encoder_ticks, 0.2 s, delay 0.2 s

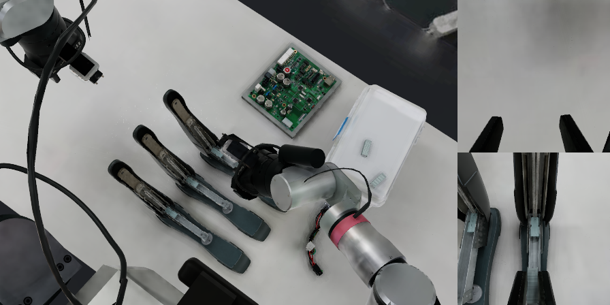R joints -86 -26 88 -66 -100 32 -132, 361 108 63, -1 57 -82, 100 1 0, 11. L joints -85 107 -94 -89 -68 -58 2, 298 514 210, 0 0 -100, -100 -1 0, 59. Camera 142 -11 1090, 22 16 -96, 58 -81 0
1067,1753,3053,1294,909,2413,549,11,1078,3263,976,1037,1275,1389,2066,59

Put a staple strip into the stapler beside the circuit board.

1071,1757,3051,1302,906,2413,541,0,1078,3263,976,1037,1275,1389,2066,60
